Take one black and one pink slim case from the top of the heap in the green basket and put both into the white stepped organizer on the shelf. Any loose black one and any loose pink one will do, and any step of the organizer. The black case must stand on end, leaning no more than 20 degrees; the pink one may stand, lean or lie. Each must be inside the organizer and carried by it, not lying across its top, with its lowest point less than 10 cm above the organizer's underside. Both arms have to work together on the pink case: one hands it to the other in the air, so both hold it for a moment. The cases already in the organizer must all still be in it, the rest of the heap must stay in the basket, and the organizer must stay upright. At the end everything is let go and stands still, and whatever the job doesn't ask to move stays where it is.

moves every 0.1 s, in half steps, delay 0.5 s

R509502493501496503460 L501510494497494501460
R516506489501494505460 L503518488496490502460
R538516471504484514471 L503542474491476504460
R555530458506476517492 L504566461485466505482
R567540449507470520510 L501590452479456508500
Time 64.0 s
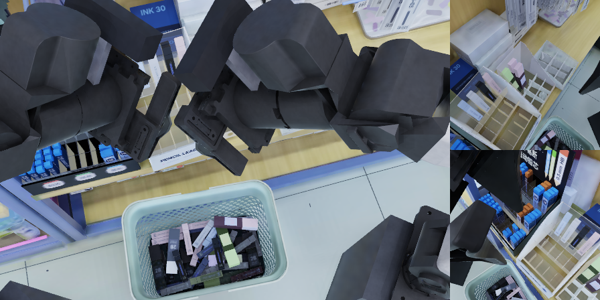C568 R493635315432566532543500591067 L473636320547567557578498438067

R564536447509464524500 L493600452477448512500
R537524461505470519500 L489578468482456510500
R534524466505468519500 L484584468481454512500
R534526469502464520500 L481596461478450515500
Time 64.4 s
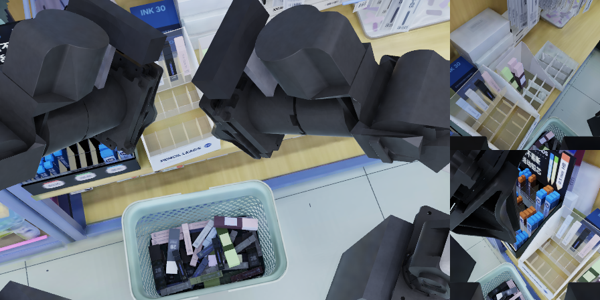C568 R499636312426560530538501592035 L476638317544568559582497442020

R531534474501470514500 L480588463479460516500
R535530467500464516500 L482596455478458517500
R535528465499456518500 L479596453478454517500
R531530472497462512500 L478582462481462517500
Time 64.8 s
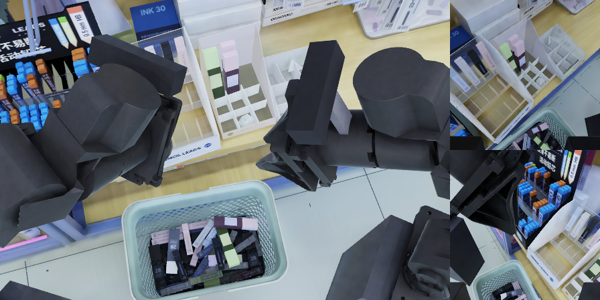C568 R508638306416548523527500596031 L478646311533572561591494458020

R531534463496458514500 L477592456478460517500
R531532451495452516500 L477596456480458518500
R530532457492462514500 L477584461483464518500
R519528456491466511500 L479596460484470516500
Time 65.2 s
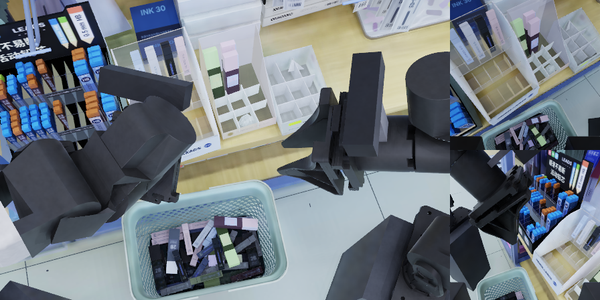C568 R516639306409538517518499598031 L479656306520577560597493476020

R509524452489468510500 L478598466485472514500
R511522462488476509500 L483600469486474513500
R509516473490484506500 L494606471488480509500
R502508476493488505500 L501606475490482506500
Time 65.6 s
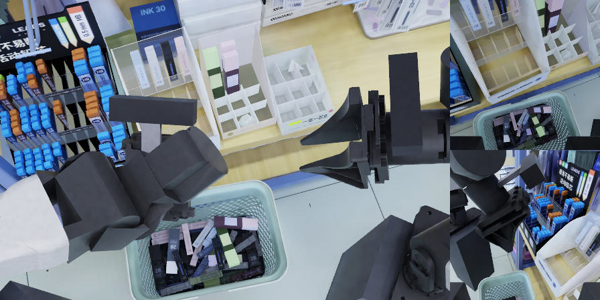C568 R522641307405531509508496600031 L481666301508583555600495492020

R499502478495490504500 L506608478489484503500
R499500486495494504500 L504582481492488502500
R500500488494496503500 L507582481491488499500
R499500490494498503500 L509584477491490499500
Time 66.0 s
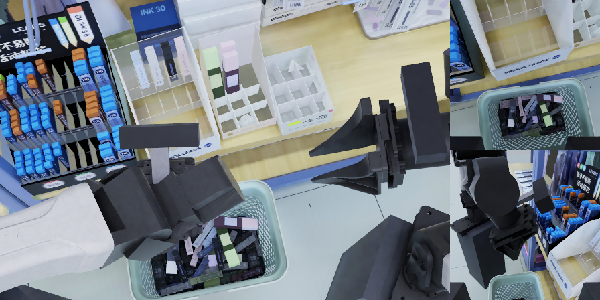C568 R524644302404528496496498600031 L479680296498587550600500505020

R500500493495498501500 L509602473488488500500
R500500496 L499586474489492503500
L496586475490492501500
L500586479493494500500
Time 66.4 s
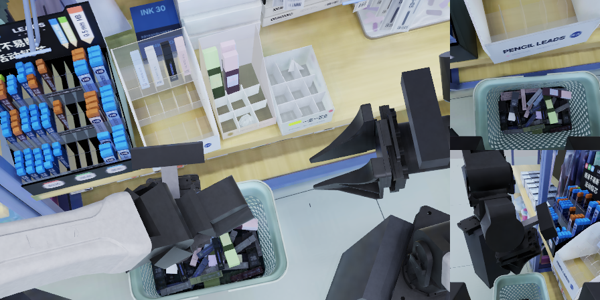C568 R524644301404527494493498600031 L481691295495588547599500511020

L503604479493494500500
L494586478491496504500
L492584479492496502500
L496584484
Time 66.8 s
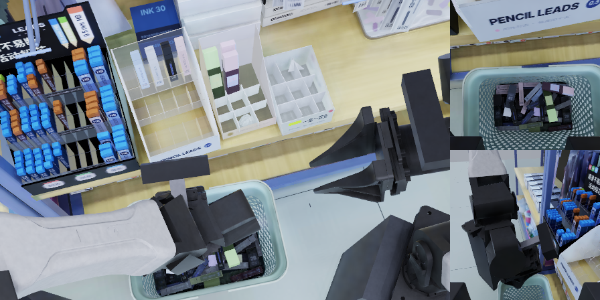C568 R524644300404526492492500600031 L483702293493589544599500515020

L497600485
L488582481494500503500
L488574481494500503500
L493564484
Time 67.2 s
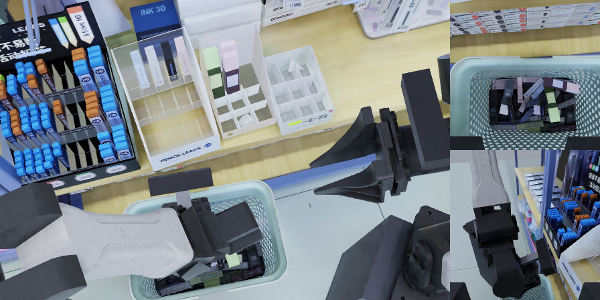C568 R524644300404526492492500600031 L484712292492590542599501517020

L495568485
L490564482
L493552484
L496540486
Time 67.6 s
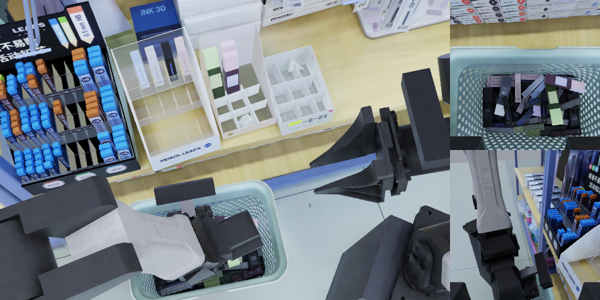C568 R524644300404526492492500600031 L485724291492591541598500518020

L497536489
L494534487
L492534486
L489536484
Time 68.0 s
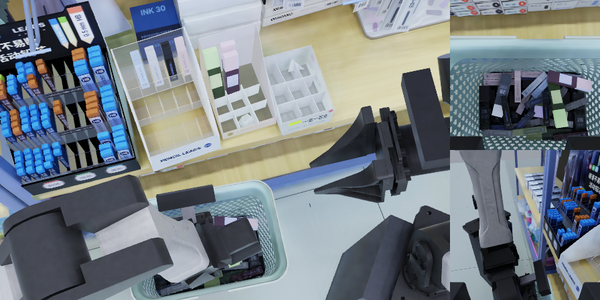C568 R524644300404526492492500600031 L484732290491591541598501518020

L487536486495500504500
L487530486495500504500
L487524486495500504500
L486518487495500504500
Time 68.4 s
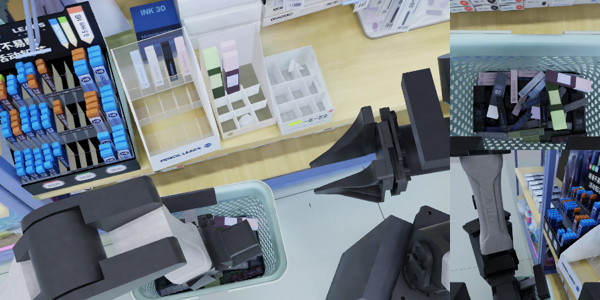C568 R524644300404526492492500600031 L486735291493591541598500518020

L485518486495500504500
L483518485494500506500
L481518484494500506500
L481516484494500506500
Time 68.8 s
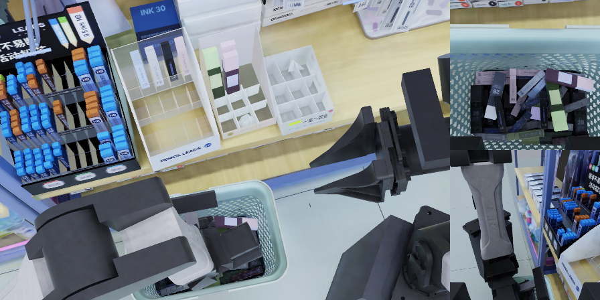C568 R524644300404526492492500600031 L486737290493591541598499518020

L487510490
L491504492
L491502495
L493502496
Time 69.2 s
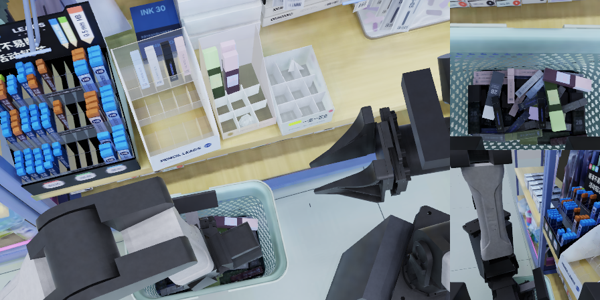C568 R524644300404526492492500600031 L486738290493591541598500518020

L492502498
L492502498
L492500498
L494500499
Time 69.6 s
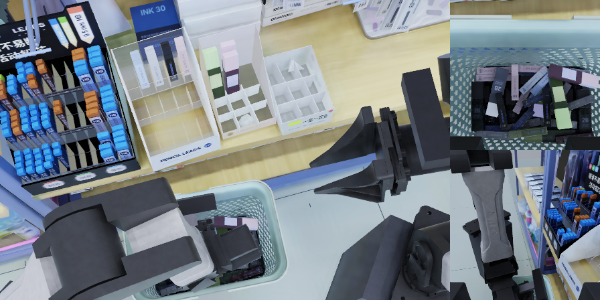C568 R524644300404526492492500600031 L485739289492592539598501518020

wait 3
L496508511508500502500
L491518520514500504500
L482536543527500505500
L478548561539498504500
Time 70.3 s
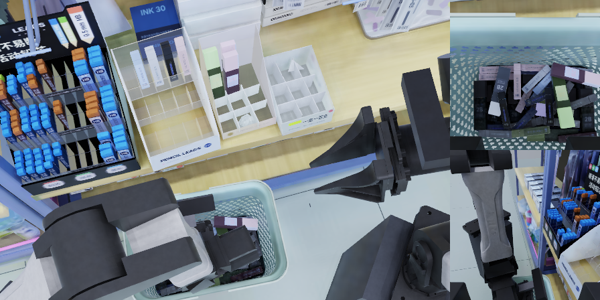C568 R524644300404526492492500600031 L484740289491592539598502518020

L480554574546498504500
L486554582550498502500
L502552575541500496500
L520548569532500493500
L531538562525500489500
L535518551520500489500
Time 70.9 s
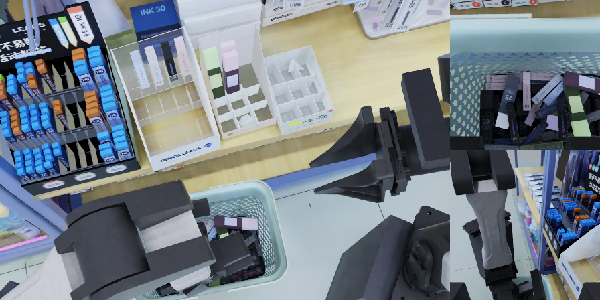C568 R524644300404526492492500600031 L478748292486586548598506519020

L530512541517500491500
L521514535513500494500
L516518532510500494500
L511518529509500496500
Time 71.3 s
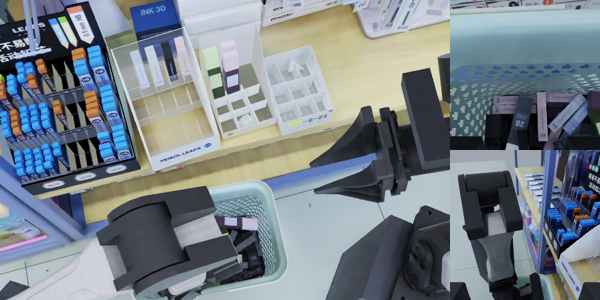C568 R524644300404526492492500600031 L474759298483580558598507519020

L510514527508500498500
L513506526507500495500
L514506527507500495500
L513506526507500495500
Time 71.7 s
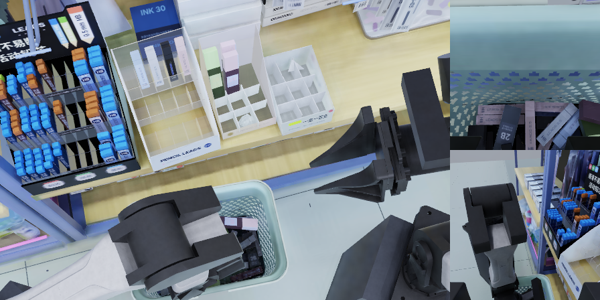C568 R524644300404526492492500600031 L477762300486578561598503519020

L511512525506500497500
L510508522506500497500
L511502520506500497500
L511498520506500497500
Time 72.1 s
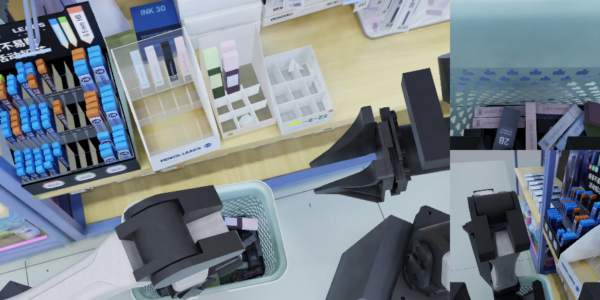C568 R524644300404526492492500600031 L476765301486578561598503519020

L514496520506500497500
L512496519506500497500
L512496519506498497500
L509496517506498497500
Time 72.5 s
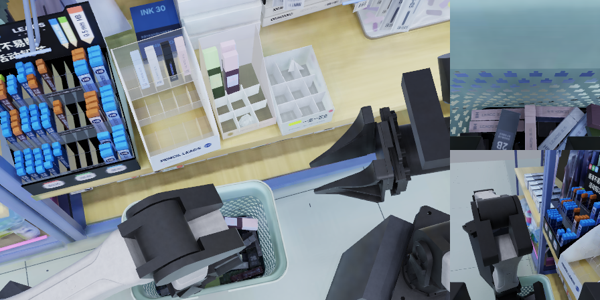C568 R524644300404526492492500600031 L476767302486578561598504518020

L505496512
L500498507
hold
hold
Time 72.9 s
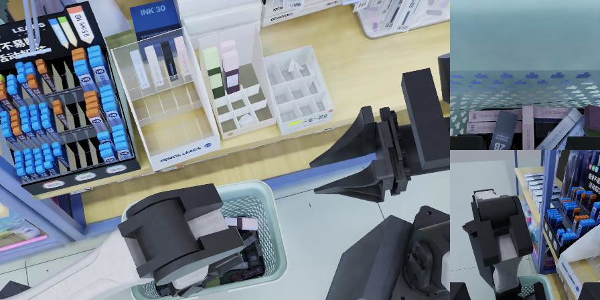C568 R524644300404526492492500600031 L477767303487577562598502518020

hold
hold
hold
L498504503
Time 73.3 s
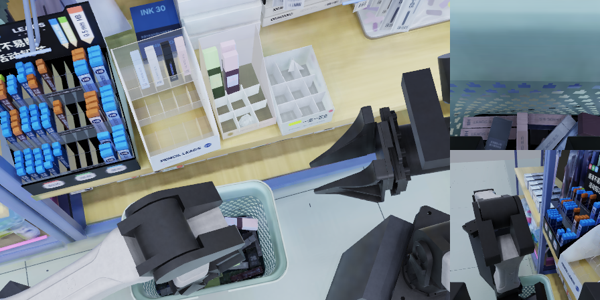C568 R524644300404526492492500600031 L478767305487576564598501519020

L497506510
L495508513
L498510515
L502508513
L505508512
L505508512
L507506509
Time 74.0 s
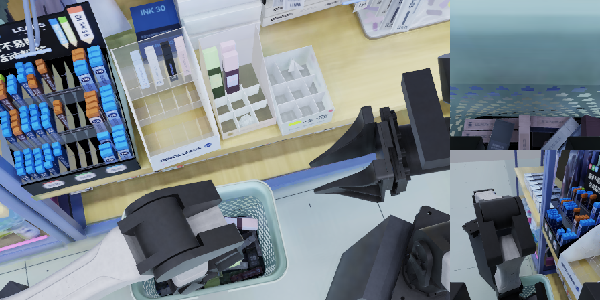C568 R524644300404526492492500600031 L476768306486576564598502520020

L507504504
L507502500
L508502498
L506502497
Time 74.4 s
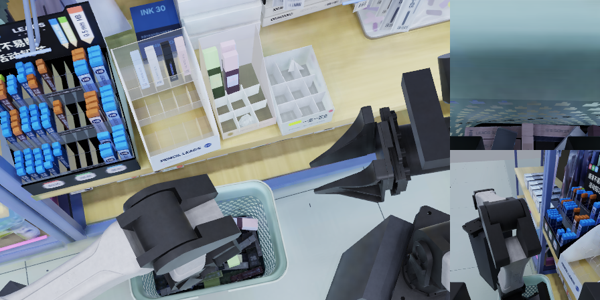C568 R524644300404526492492500600031 L476769308485575564598502520020

L506502497
L505502496
L504502498
L504502498
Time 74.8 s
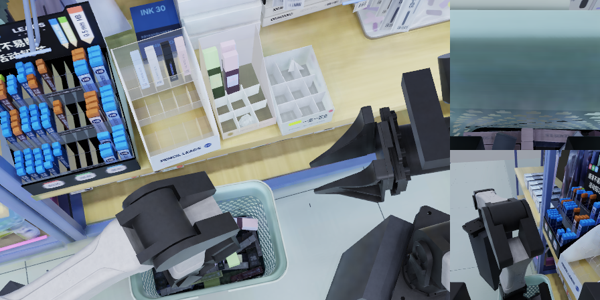C568 R524644300404526492492500600031 L476769309485575564598502520020

hold
hold
hold
hold
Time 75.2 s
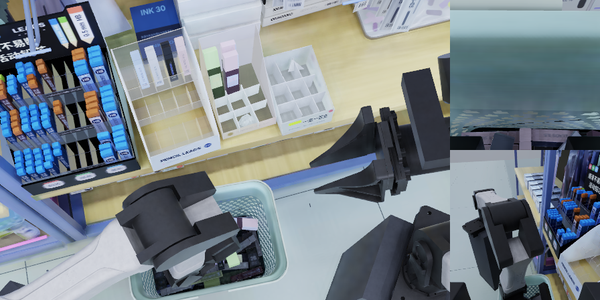C568 R524644300404526492492500600031 L476769309486576564598502519020

L498502499
L498504499
L498508499
L500510500
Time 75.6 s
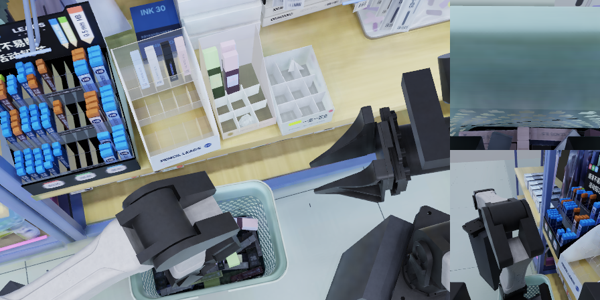C568 R524644300404526492492500600031 L477769309487576564598501519020

L502510501
L503508502
L503506502
L503506502
L503504502
hold
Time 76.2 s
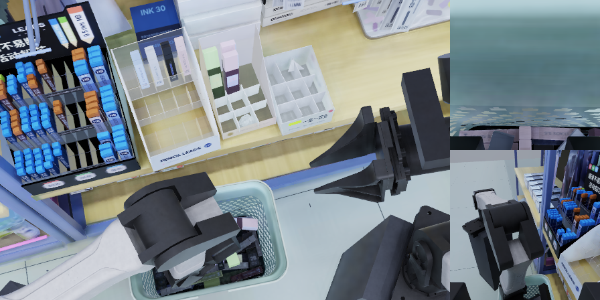C568 R524644300404526492492500600031 L476771308486576563598502519020

hold
hold
hold
L502498501500500500486
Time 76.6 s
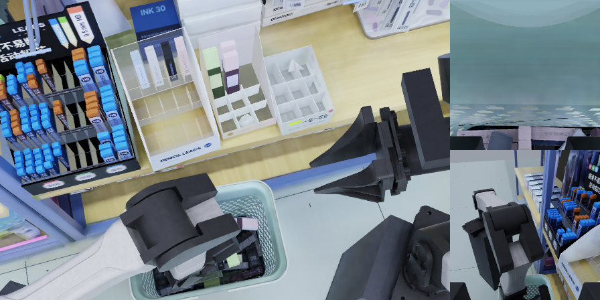C568 R524644300404526492492500600031 L476772308486576563598502519020

L502498501500500500486
hold
hold
hold
hold
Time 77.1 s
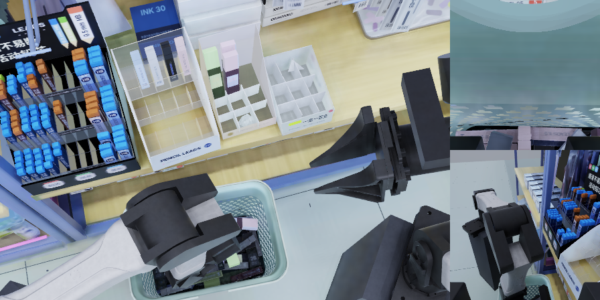C568 R524644300404526492492500600031 L476772309486576563598502519011

L500500500500500500504
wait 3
L503496502
L505494503
L509490505501500498500
L512484507502500497500
L512476507
L512468507
L512452503
L516440500
L516422489
L513410478
L511418474
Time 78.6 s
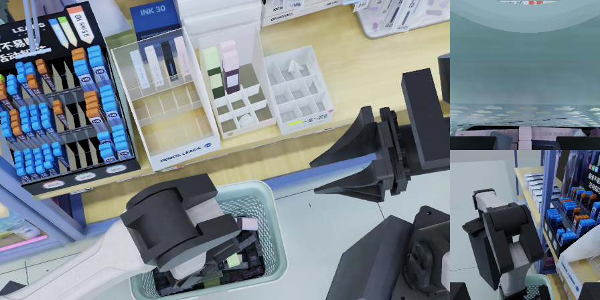C568 R524644300404526492492500600031 L476772308486576563598502519010

L509418473502498501500
L503418471
L494410466
L493432477
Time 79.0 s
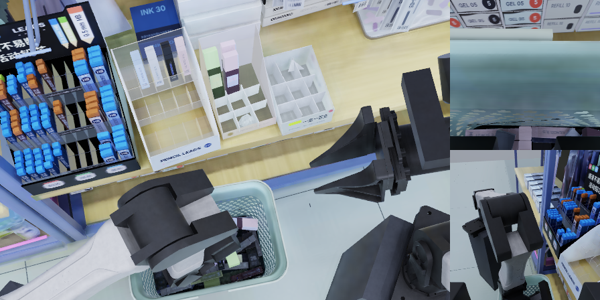C568 R524644300404526492492500600031 L477762307487576563598501519010

L491430483502496504500
L489424484502496504500
L485408478501496505500
L495398476505500503500
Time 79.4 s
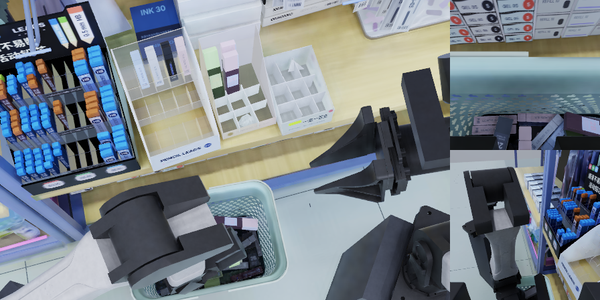C568 R524644300404526492492500600031 L479751302489577563598500517010

L498398480505504503500
L487410483504506505500
L476412486505516507500
L473412487504528509500
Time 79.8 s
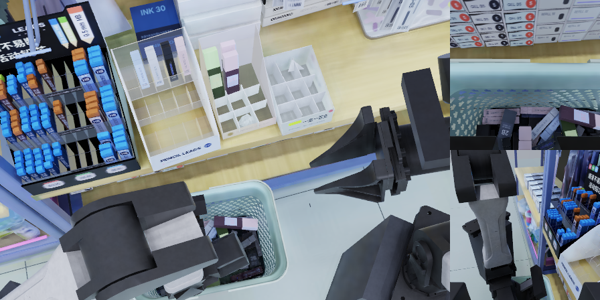C568 R524644300404526492492500600031 L479740299488577562598501518010

L477432489504526509500
L486428492505534507500
L490426489503542506500
L486442487500536507500
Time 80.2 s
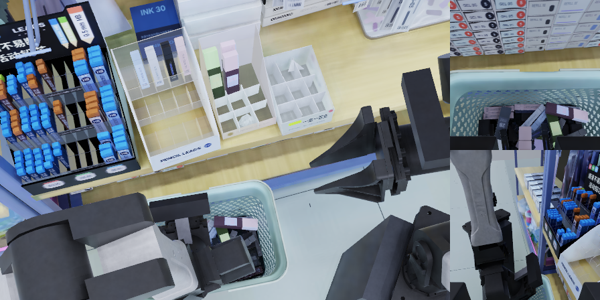C568 R524644300404526492492500600031 L481724296494576564599498513010

L496436491503538502500
L496436491506542501500
L492432490511548497500
L502428497517550491500
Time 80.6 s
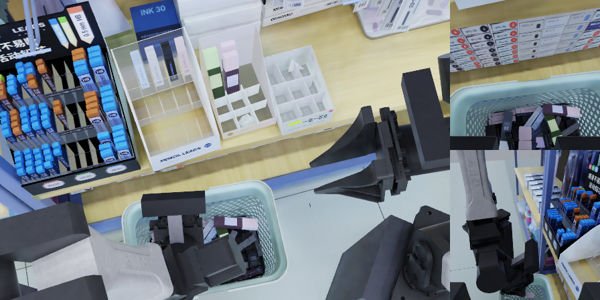C568 R524644300404526492492500600031 L479714295501575566600499499010

L512430500521550484500
L516434500523550481500
L517434503524548479500
L518432506525548477500
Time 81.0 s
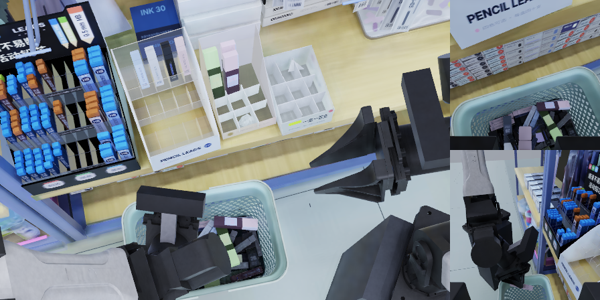C568 R524644300404526492492500600031 L478703294515574566598499480010

R497502501 L520428505525548477500
L520428502525550477500
R487506499497498505500 L519430499525550477500
R477512496498496508500 L518434497527552478500
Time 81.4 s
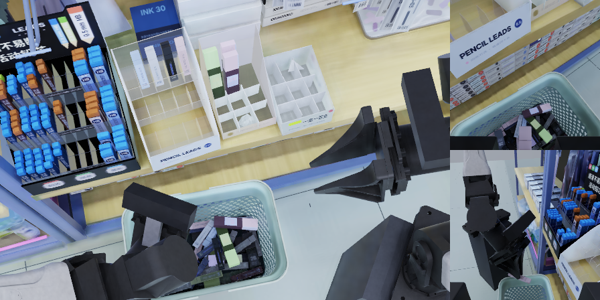C568 R524644300404526492492500600031 L479694293537565566590493457010

R461520491495492513500 L516436493526552480500
R450520490494490518500 L516436489526552480500
R445516495495492520500 L517436487527554478500
R443510502497492521500 L516438484527554478500
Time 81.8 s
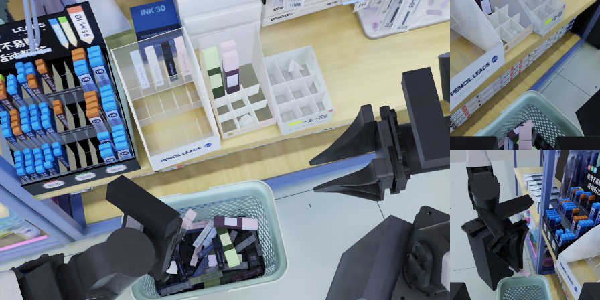C568 R523644301404526493493499600031 L481683295558552563577488438010

R444504504500494523500 L516442481524554479500
R448498506501496522500 L515444479523552481500
R459496506501498519500 L516454477519544483500
R471490506503498515500 L515456479518538485500
